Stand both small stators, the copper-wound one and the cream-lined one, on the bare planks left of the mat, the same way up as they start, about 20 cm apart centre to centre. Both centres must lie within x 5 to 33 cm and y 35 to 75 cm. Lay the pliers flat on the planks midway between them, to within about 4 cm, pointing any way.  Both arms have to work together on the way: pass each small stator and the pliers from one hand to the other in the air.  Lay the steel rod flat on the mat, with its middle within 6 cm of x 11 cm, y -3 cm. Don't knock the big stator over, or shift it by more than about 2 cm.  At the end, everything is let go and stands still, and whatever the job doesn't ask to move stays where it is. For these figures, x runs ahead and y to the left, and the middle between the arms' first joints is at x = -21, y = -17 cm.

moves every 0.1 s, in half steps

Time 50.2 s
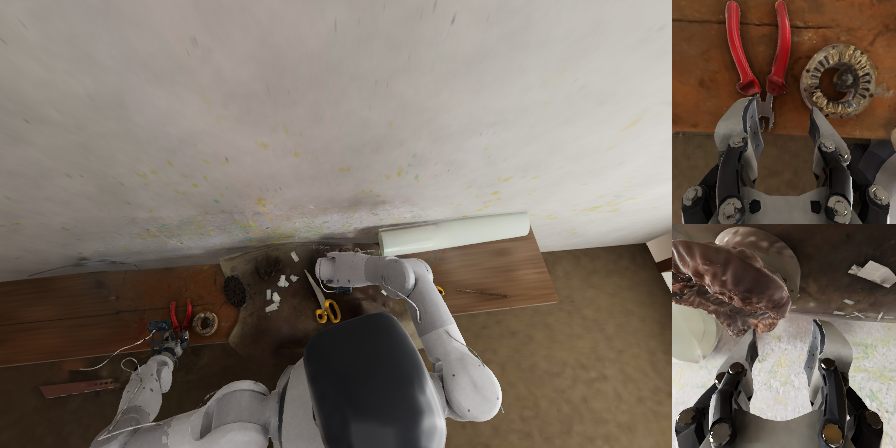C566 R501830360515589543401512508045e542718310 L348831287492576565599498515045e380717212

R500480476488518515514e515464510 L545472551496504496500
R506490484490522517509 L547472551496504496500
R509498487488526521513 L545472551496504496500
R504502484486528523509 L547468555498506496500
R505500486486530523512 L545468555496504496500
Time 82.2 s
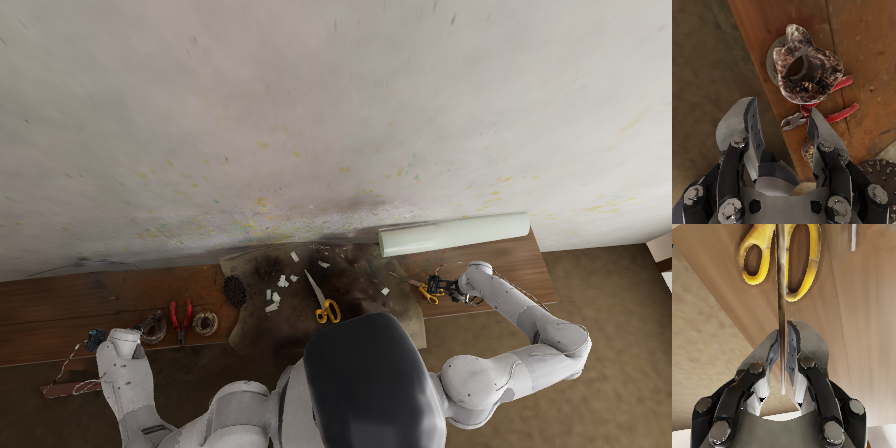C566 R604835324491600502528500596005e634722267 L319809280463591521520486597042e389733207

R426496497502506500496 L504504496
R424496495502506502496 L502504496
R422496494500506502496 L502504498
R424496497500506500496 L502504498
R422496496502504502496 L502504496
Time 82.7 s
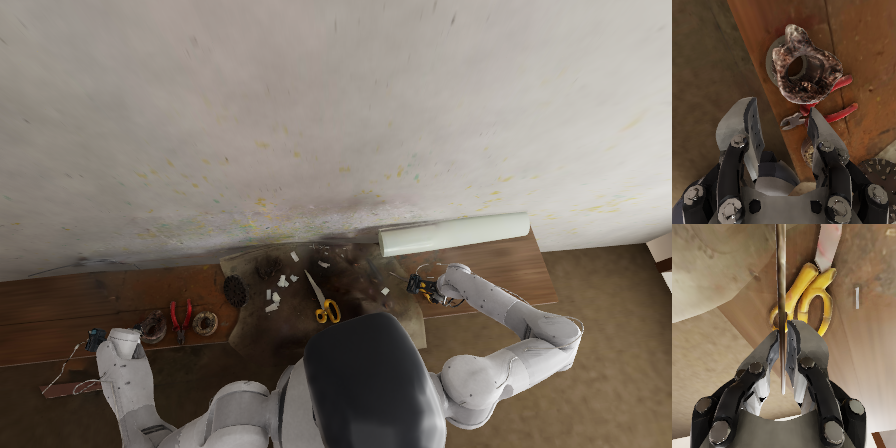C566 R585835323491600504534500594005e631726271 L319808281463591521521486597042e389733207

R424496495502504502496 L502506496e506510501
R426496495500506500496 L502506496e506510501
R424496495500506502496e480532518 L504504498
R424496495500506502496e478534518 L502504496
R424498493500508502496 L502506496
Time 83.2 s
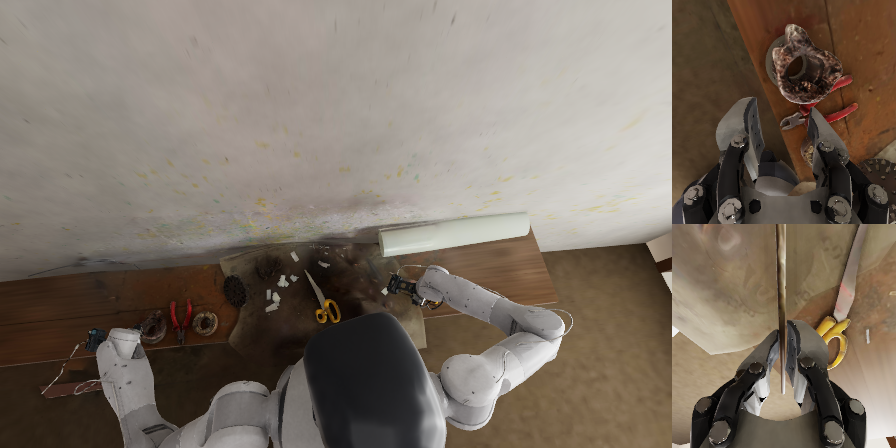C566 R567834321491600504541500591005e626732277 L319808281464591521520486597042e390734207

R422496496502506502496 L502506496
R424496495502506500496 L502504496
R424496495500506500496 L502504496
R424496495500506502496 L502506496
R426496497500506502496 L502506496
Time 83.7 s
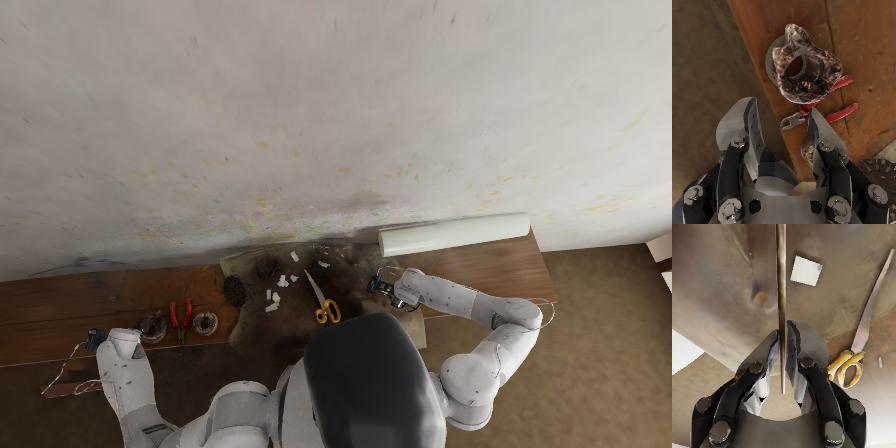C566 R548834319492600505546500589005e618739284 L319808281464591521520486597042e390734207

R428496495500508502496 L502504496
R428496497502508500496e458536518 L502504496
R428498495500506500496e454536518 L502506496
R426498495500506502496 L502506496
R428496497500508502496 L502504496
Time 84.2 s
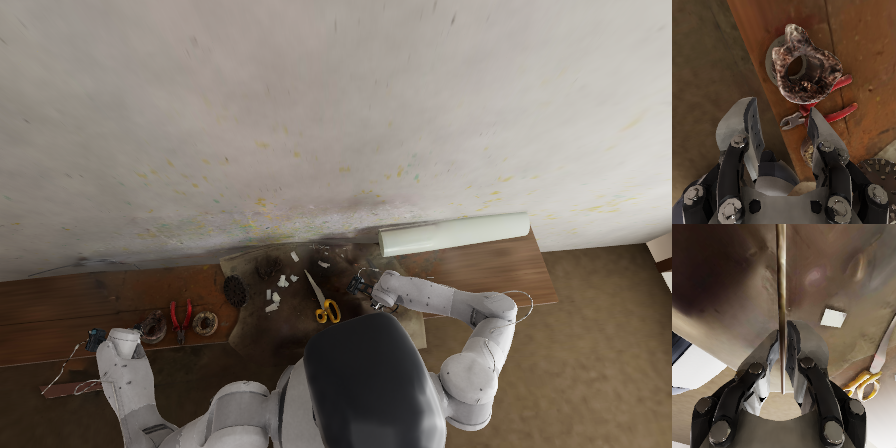C566 R530834318492600505552500585005e606747290 L319808281464591521520486597042e390734207

R428496497500508500496 L502506496
R428498497500508500496 L503506494
R428498497502508500496 L502506496
R430498497502508500496 L502506496
R428498495500506502496 L502504496
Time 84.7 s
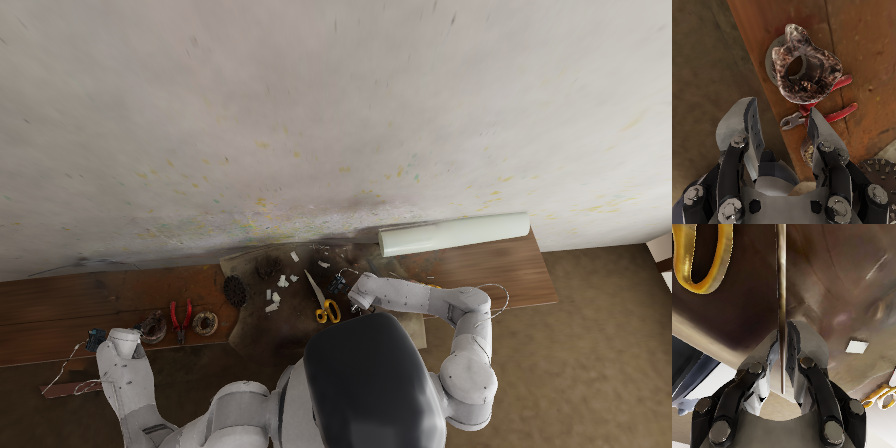C566 R512833316492599506558500581005e591752295 L319808281464591521520486597042e390734207

R430498495500506500496 L502504496
R430496497500508500496e436500522 L503506494
R428496497500508500496e434496522 L502506496
R432498501502506500496 L502504496
R430498497502508500496 L502504496
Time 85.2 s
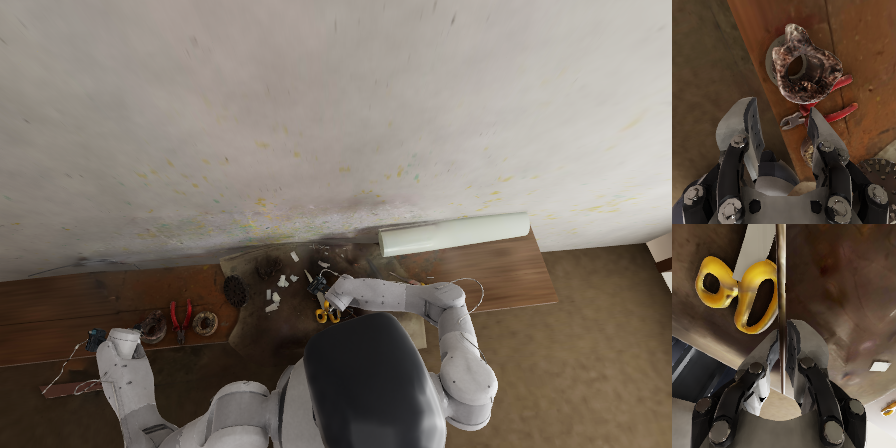C566 R493833315492599507564500577005e574753298 L319809281464591521520486597042e390734207

R430498495500508500496 L502506496
R430498495500506500496 L502504496
R432498497500508500496 L502504496
R430498497500510500496e428488501 L502504496
R430500497500508500496e426486497 L502504496
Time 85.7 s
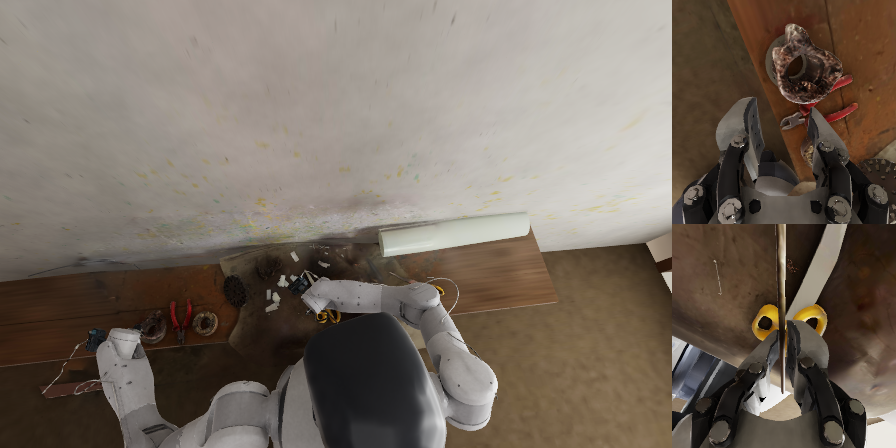C566 R475833313492600506569501573005e556754297 L319809281464591521520486597042e390735207

R432500501502506498496 L502506496e506510501
R438508498502506498496 L502504496e506510501
R446512497
R462514498500504500496
R472514501
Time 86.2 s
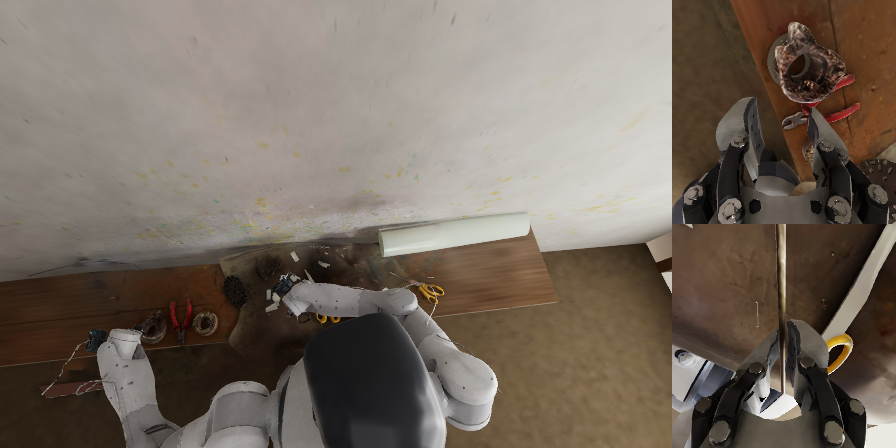C566 R462835312493599508571499570005e541752293 L319809280464591520520487597042e390736207

R478514500
R480512498
R484510498
R486508501
R490506501
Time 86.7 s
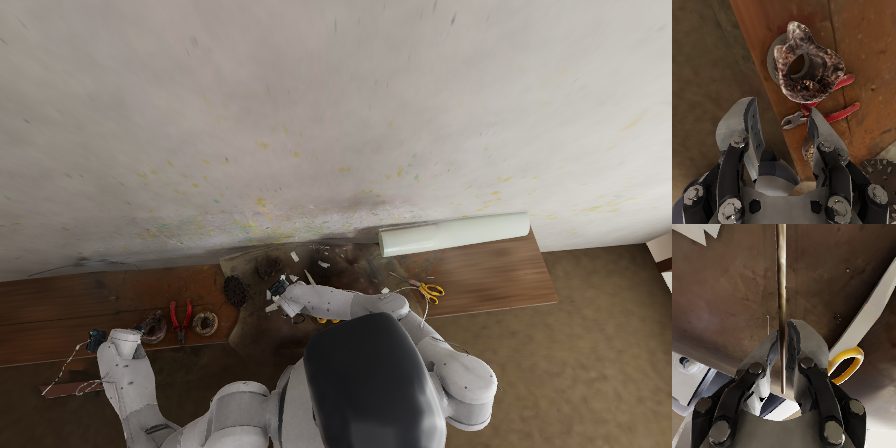C566 R457838312493599508571499570005e535752290 L319809280464591520520486597042e390736207

R490506501
R488506501
R486506499
R492504499
hold
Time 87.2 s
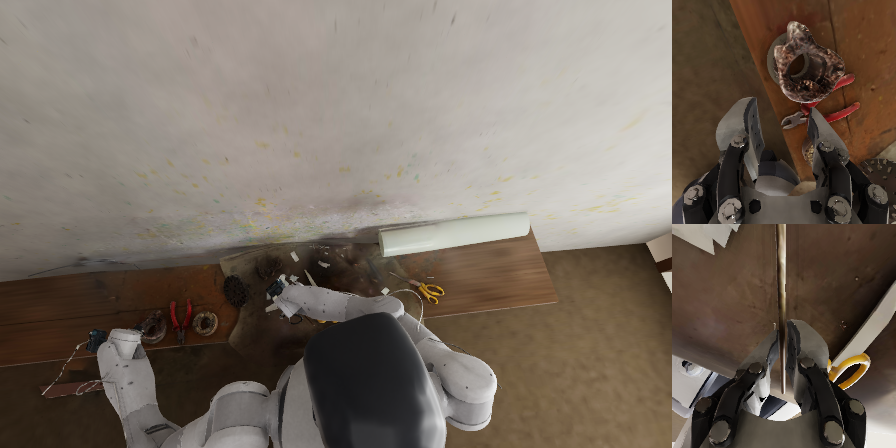C566 R455839312493599508571499570005e531751288 L319809280464591520520486597042e390736207

hold
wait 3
R500504500
R500506502
R500514500
R498518500
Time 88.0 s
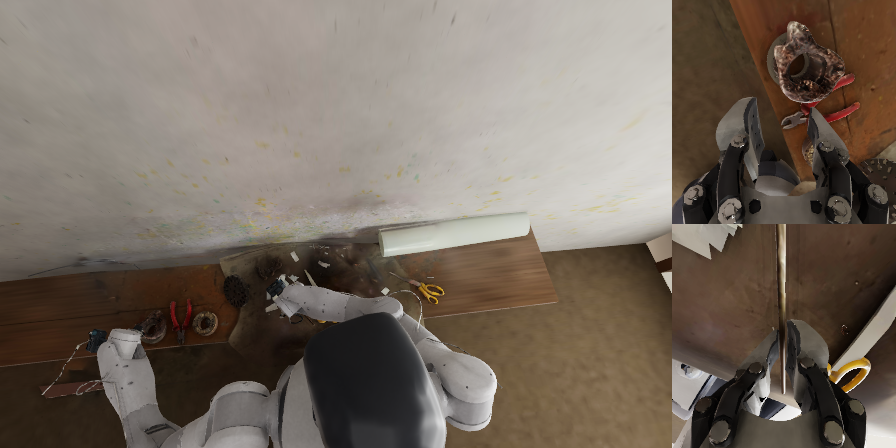C566 R455841312493599508571500570005e530751287 L319809280464591520520486597042e390736207

R500522500
R500520500
R500514500
R500512500
R500512500
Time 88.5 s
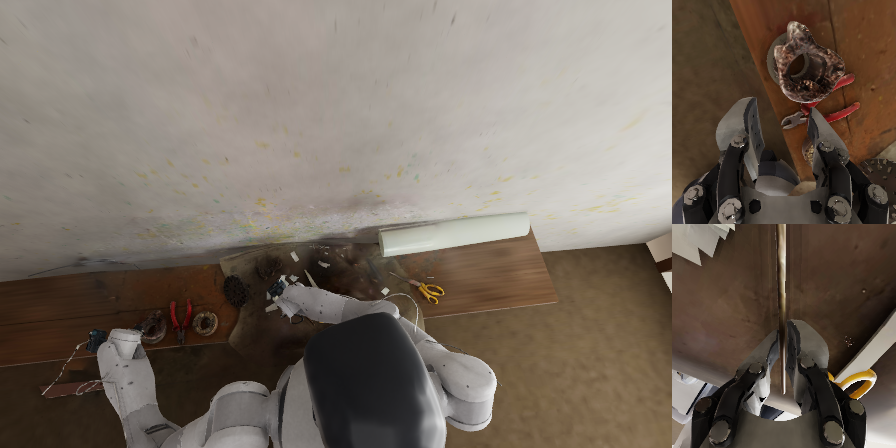C566 R455845312493599508572500570005e528752284 L319809280464591520520486597042e390736207

R500514498
R498512498
R500510500
R500504500500500500522
R500500500500500500522
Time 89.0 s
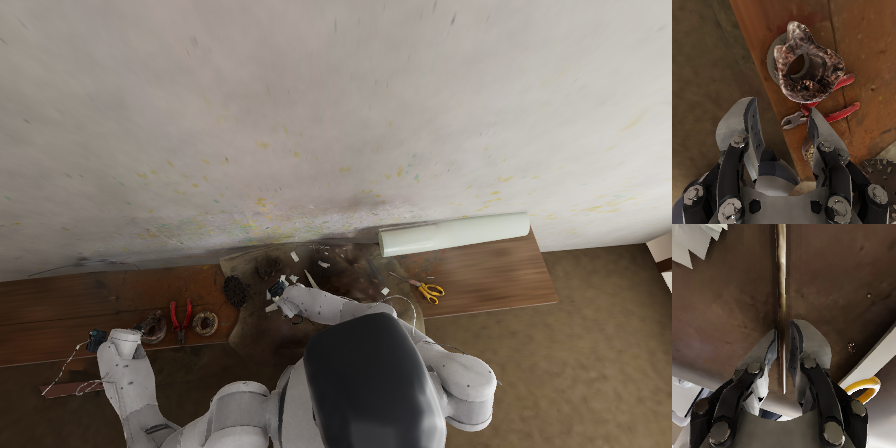C566 R455848313493599508572500570016e526751283 L319809280464591520520486597042e390736207

R498500498500500500516
hold
hold
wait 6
R500492500
R500484500
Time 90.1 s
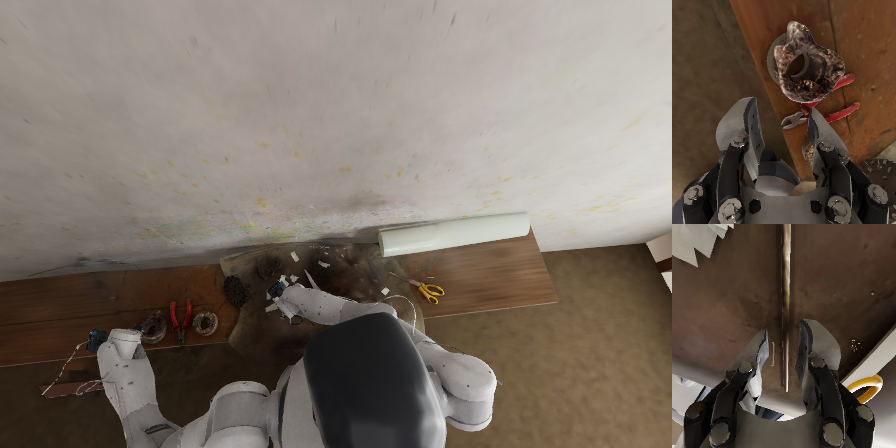C566 R455847312493599507572500570025e526752283 L319809280464591520520486597042e390736207

R504464504
R506450505
R511442507
R520440506
R533440509
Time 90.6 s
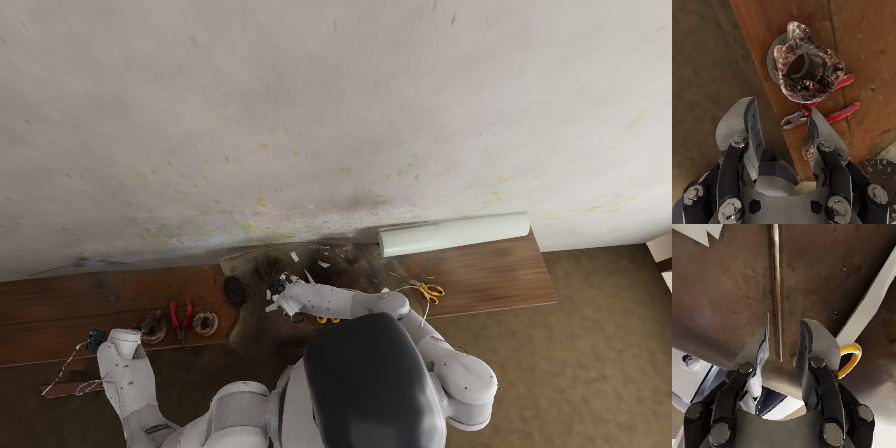C566 R458834312494600507572500569025e536751292 L319809280464591520520486597042e390736207

R537442510
R537448510
R535452508
R526466505
R516476506
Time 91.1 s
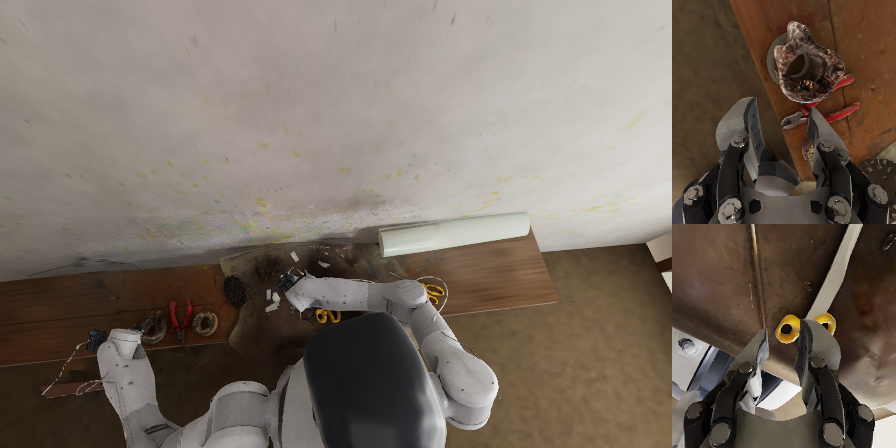C566 R467824313493599508572500570025e548749299 L319809280464591520520486597042e390736207

R508488503
R504496502e503488510
Re501488508
R503498506
hold
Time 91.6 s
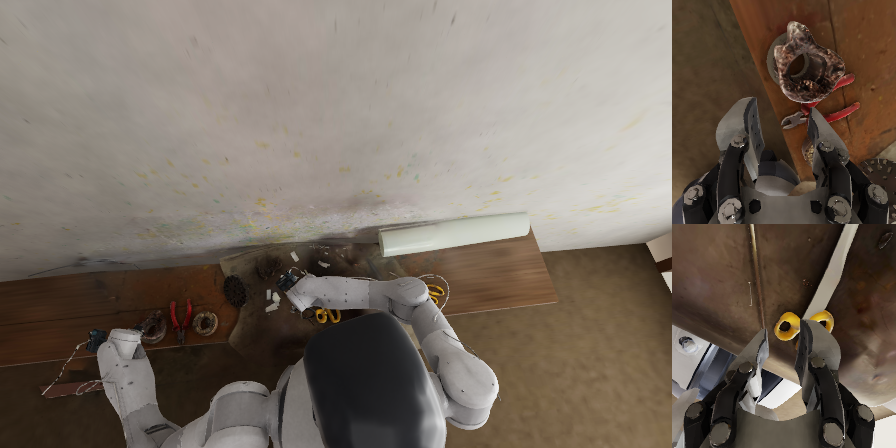C566 R467823314493599508572500570025e548747301 L319809280464591520520486597042e390736207

hold
hold
hold
hold
hold
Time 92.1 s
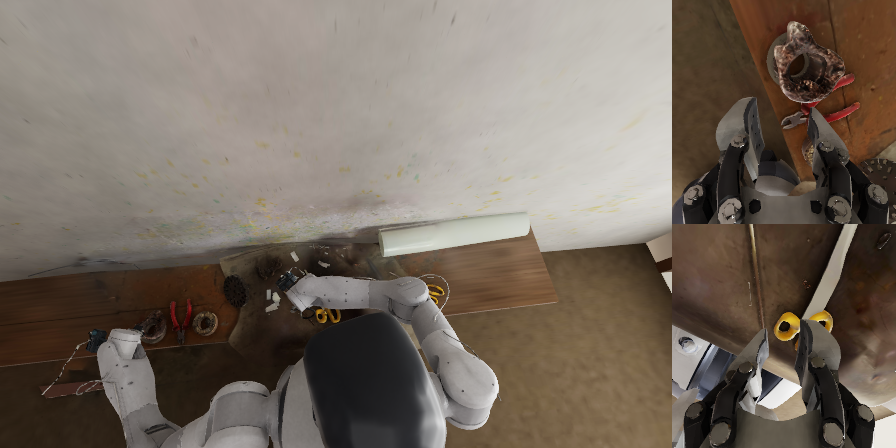C566 R467822314493599508572500570025e548747301 L319809280464591520520486597042e390736207

hold
hold
hold
hold
hold
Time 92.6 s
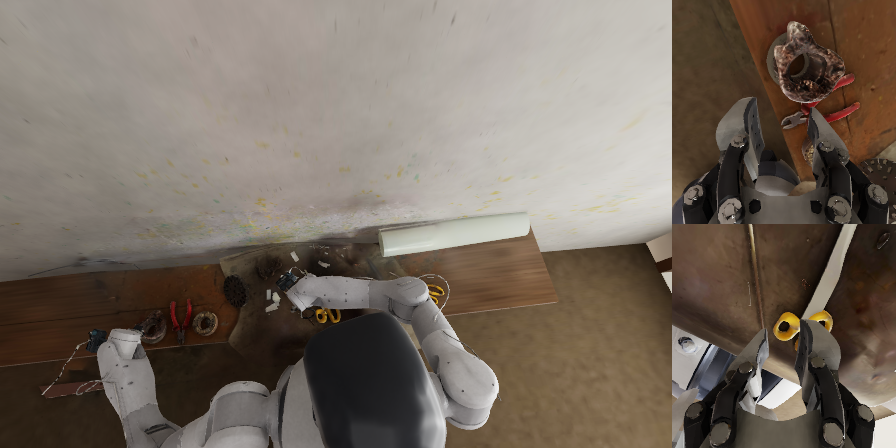C566 R467822314493599508572500570025e549747301 L319809280464591520520486597042e390736207

hold
hold
hold
hold
hold
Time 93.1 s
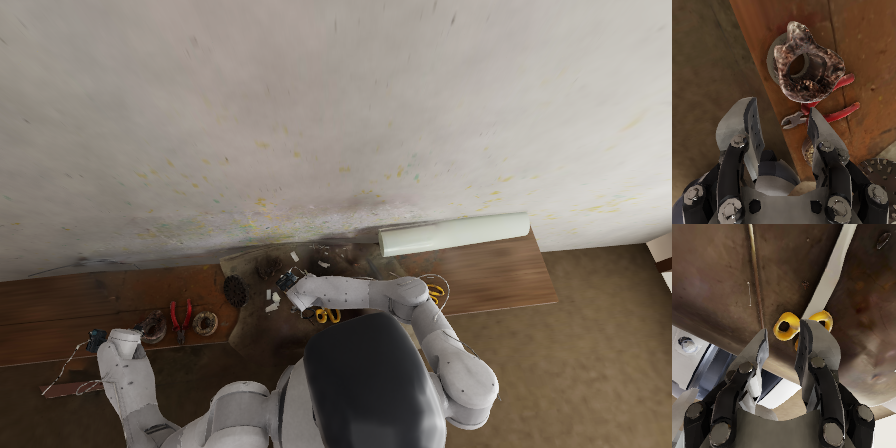C566 R467822314493599508572500570025e549747301 L319809280464591520520486597042e390736207

done
